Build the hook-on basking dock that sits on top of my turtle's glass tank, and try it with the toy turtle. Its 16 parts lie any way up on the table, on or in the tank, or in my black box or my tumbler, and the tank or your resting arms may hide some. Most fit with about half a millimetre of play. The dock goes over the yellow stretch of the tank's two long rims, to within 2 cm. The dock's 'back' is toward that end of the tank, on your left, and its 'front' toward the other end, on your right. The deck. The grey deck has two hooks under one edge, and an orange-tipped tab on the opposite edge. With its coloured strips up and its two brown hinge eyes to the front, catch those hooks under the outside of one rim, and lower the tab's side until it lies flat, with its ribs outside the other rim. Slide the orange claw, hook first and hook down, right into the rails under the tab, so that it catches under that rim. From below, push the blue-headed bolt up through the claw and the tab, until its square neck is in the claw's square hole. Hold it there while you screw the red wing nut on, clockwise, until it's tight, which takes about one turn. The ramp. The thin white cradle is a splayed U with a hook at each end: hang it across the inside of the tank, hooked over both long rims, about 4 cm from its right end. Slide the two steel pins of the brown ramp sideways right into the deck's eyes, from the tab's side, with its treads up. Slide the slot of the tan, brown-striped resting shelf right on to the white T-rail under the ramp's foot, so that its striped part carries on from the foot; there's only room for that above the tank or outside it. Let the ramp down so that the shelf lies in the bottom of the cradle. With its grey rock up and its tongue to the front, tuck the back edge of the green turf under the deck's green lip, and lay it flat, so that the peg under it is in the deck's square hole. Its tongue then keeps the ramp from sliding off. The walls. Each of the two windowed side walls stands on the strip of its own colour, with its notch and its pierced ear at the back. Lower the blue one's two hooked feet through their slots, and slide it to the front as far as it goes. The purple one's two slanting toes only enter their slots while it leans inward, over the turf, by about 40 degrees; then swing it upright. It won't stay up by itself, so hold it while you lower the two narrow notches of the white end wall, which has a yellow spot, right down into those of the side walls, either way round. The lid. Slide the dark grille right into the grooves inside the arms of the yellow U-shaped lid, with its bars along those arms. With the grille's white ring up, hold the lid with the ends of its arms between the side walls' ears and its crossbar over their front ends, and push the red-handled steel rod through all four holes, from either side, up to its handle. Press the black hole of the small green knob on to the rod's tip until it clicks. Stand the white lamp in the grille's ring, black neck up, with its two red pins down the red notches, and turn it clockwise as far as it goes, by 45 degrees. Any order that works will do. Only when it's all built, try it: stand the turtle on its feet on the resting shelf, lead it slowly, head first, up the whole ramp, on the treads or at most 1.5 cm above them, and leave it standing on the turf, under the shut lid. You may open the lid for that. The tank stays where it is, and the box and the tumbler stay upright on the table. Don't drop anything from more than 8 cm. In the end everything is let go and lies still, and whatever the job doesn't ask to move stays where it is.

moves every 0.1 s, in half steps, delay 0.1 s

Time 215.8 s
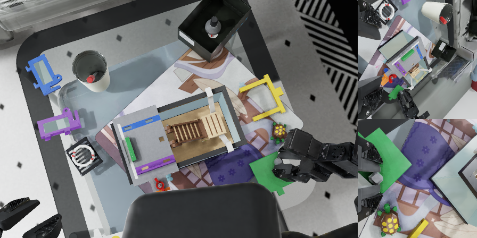C578 R564787282457590511537507593022e634655268 L436728253563552557577451460061e391620175

R493452504
R493470502
R491488502
R494496500
